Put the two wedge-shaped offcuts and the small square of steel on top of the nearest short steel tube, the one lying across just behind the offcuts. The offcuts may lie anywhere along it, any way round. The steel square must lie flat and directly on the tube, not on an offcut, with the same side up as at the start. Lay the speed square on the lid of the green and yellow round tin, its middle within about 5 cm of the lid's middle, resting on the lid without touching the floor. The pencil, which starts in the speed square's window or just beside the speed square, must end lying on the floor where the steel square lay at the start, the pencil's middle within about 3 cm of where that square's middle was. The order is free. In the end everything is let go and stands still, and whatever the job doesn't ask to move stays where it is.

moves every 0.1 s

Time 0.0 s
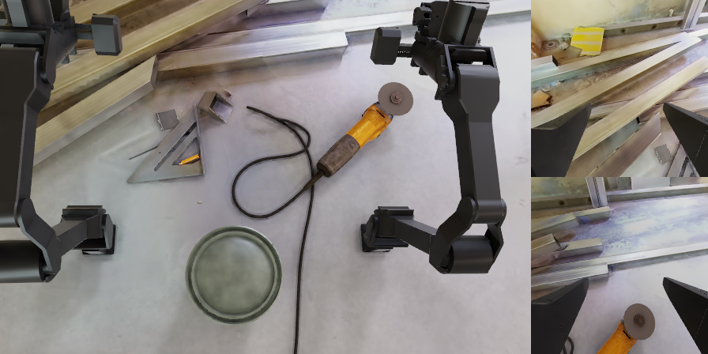C574 R588674370501564577600498501086 L431674367499565576600501501086

L506506496498500499500
L511511491496499498500
L525522483492498496500
L533531477490497495500
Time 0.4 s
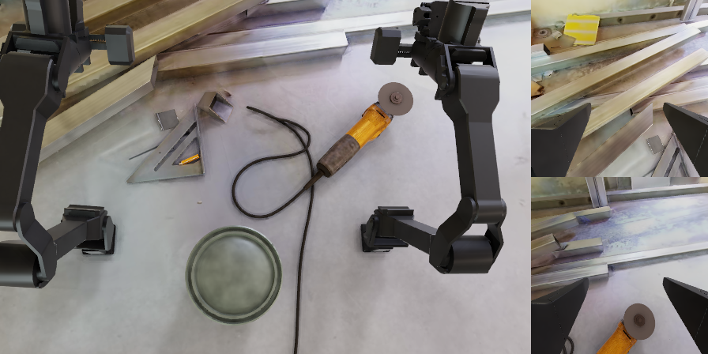C574 R588674370501564576600498501086 L436678363500569572600499501086

L540537472488497495500
L541539471487497495500
L543539470488497496500
L543539470489497497500
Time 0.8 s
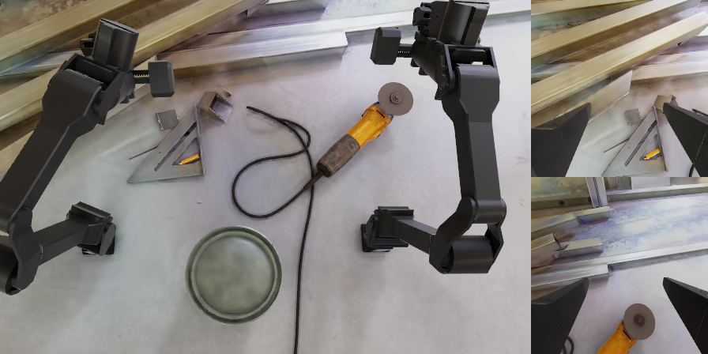C574 R588674370501564576600498501086 L455696350502581558600493507086

L542539470489496499500
L542539471489496500500
L542539471491496501500
L543540471492497502500
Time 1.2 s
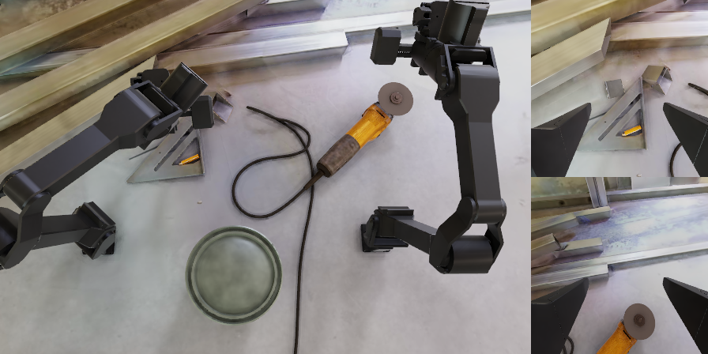C574 R588674370501564576600498501086 L472712337499589546599495512086

L540537473494497503500
L537535475496497504500
L527525481497498503500
L518516488499499502500
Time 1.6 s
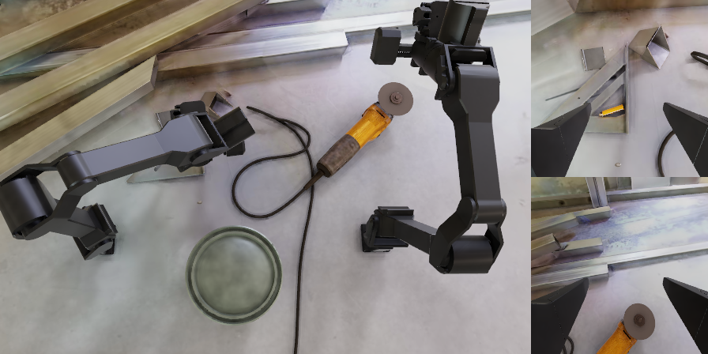C574 R588674370501564576600498501086 L485724328493591541599501516086

L508506495
L503502499
hold
hold
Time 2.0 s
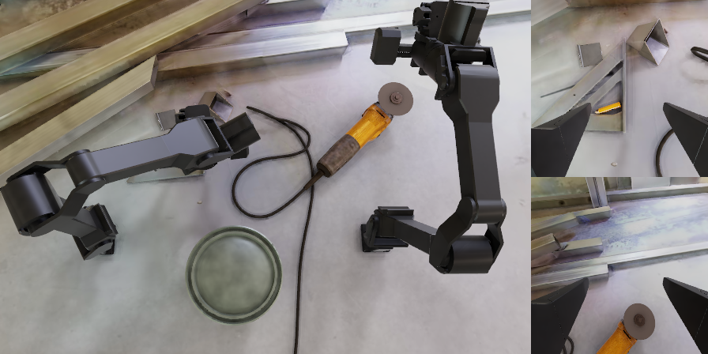C574 R588674370501565576600498501086 L486725327492591541599501516086

hold
hold
L499505504500500500460
L499510507499500500460
L497521510499501500460
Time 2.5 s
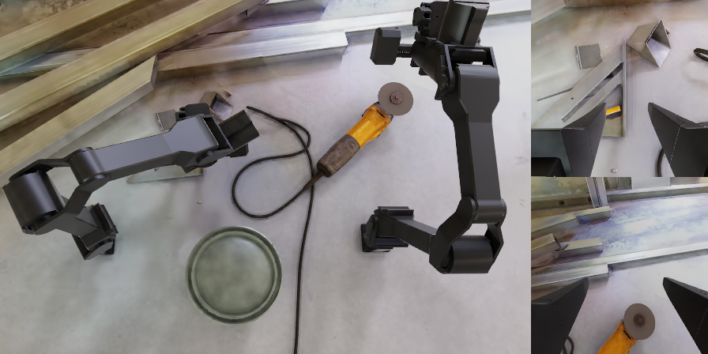C574 R588674370500565576600498501086 L486728329492591541599501516039

L497528510499501500479
L498528506
L500523502
L500517500
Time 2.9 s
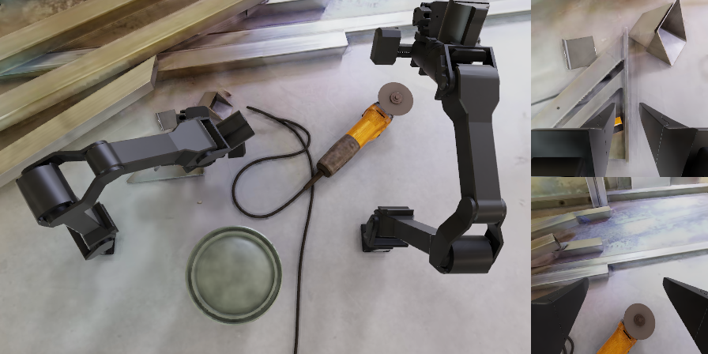C574 R588674370500565576600498501086 L485738332492591540599501515028

L499513499
L500506499
L499502499
hold
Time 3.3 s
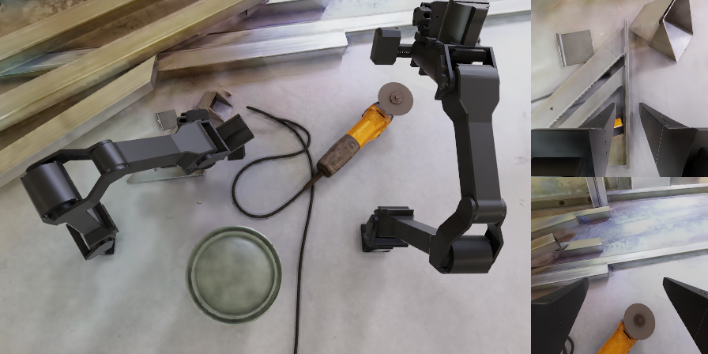C574 R588674370500565576600498501086 L485740331492591540599502515028

hold
L500500500500500500472
L500500501501500500472
L500500500500500500487
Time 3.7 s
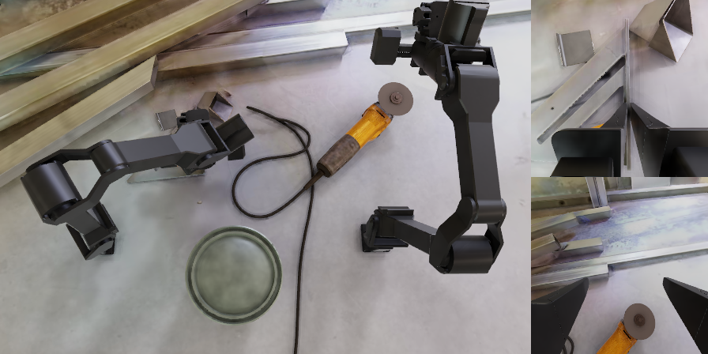C574 R588674370500565576600498501086 L485740331492591540599501515002

hold
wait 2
L500491500
L500482500
L501466500
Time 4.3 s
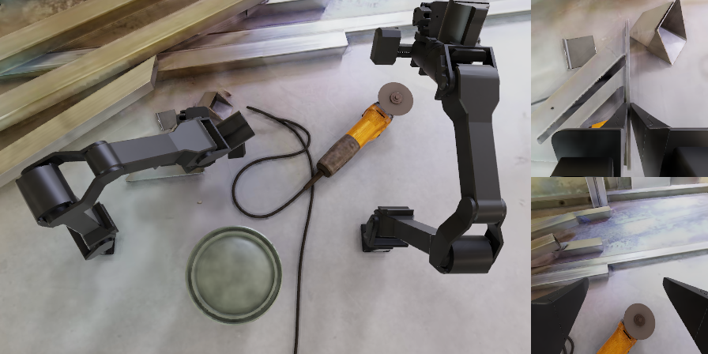C574 R588674370500565576600498501086 L485735331492591540599502515002

L500456500
L500461500
L499473500
L500488500
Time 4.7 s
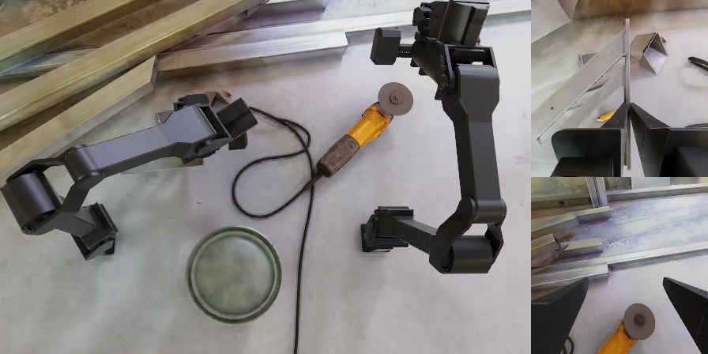C574 R588674370500565576600498501086 L485722331492591540599502515002

L500496500
hold
hold
L501492495500504501498
L503484490500509501498
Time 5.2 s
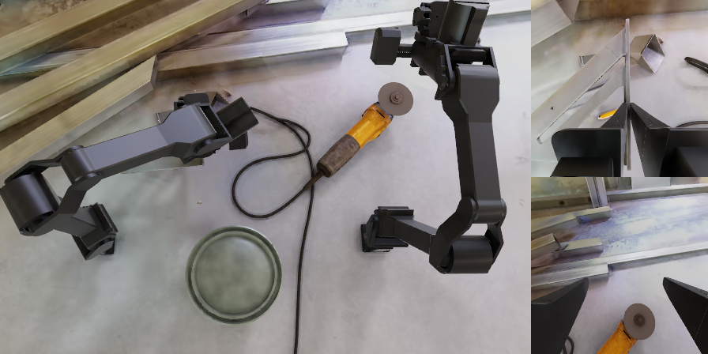C574 R588674370500565576600498501086 L486721331493591540599502514002

L507468479499519502498
L508457471499526503498
L511448466499531502498
L509447463499532503498
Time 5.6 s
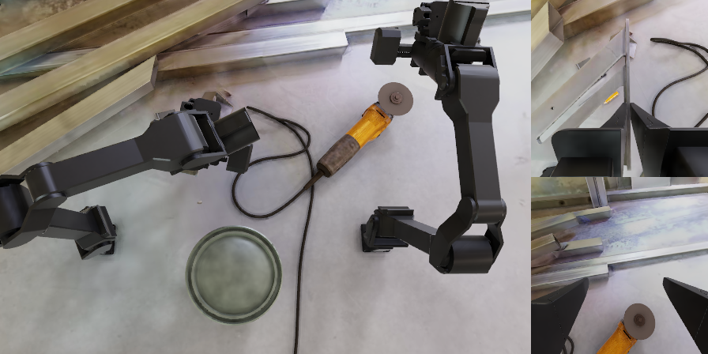C574 R588674370500565576600498501086 L489702319505592539597505476002

L511446462500533502498
L511447460500533502498
L511452455501535500498
L510457450501536498498
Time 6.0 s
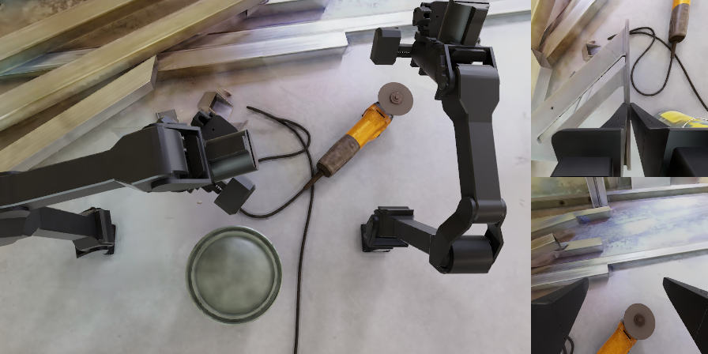C574 R588674370500565576600498501086 L494682301522592533575506434002

L510468443501537495498
L510476439501538492498
L509487435499537494498
L508494433498536498498
